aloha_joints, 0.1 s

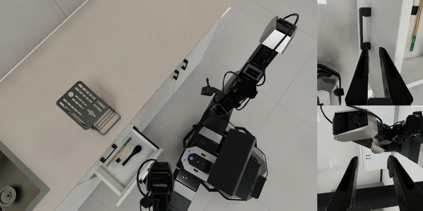R joints 84 50 -8 -31 -15 91, 71 -119 127, 38 91 -16, -4 -16 -99, 37. L joints -61 143 -8 -49 27 -143, 141 213 -230, 38 17 -91, 92 -18 35, 16. Camera 174 37 802, 11 -20 -97, -88 -47 0
[-1.065, 2.497, -0.132, -0.853, 0.469, -2.495, 0.15, 1.474, 0.879, -0.143, -0.547, -0.267, 1.586, 0.35]

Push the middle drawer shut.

[-1.006, 2.693, -0.173, -1.023, 0.467, -2.435, 0.14, 1.474, 0.879, -0.143, -0.547, -0.267, 1.586, 0.36]
